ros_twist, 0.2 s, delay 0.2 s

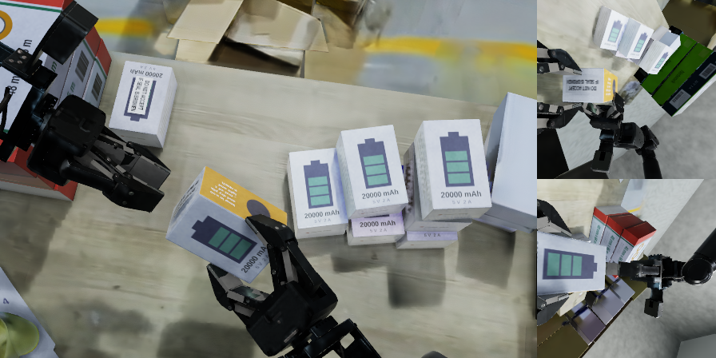R 283 63 230, 67 74 -10, 61 -46 64, 73. L 322 161 266, -24 -87 -43, -76 -11 64, 37. Camera 156 5 899, 29 5 -95, 17 -99 0

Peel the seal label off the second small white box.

right_twist: {linear: {x: 0.000, y: 0.002, z: 0.001}, angular: {x: 0.00, y: 0.00, z: 0.00}}
right_gripper: {position: 0.056}
left_twist: {linear: {x: 0.006, y: -0.004, z: 0.004}, angular: {x: -0.02, y: -0.02, z: 0.00}}
left_gripper: {position: 0.037}
